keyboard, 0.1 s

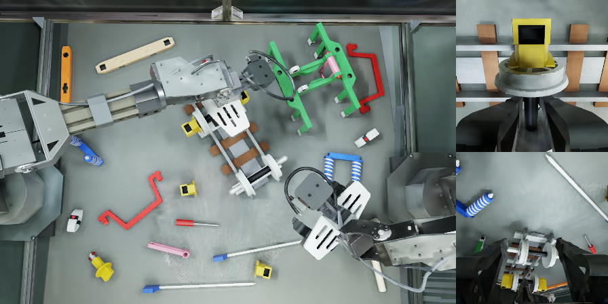R 169 737 -18, -32 91 26, -66 -2 -75, 67. L -20 772 181, -2 100 -1, 53 0 -85, 12. Camera 845, 1 99 13, 100 -1 0

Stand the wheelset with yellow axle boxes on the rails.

L> d1 f1 x12
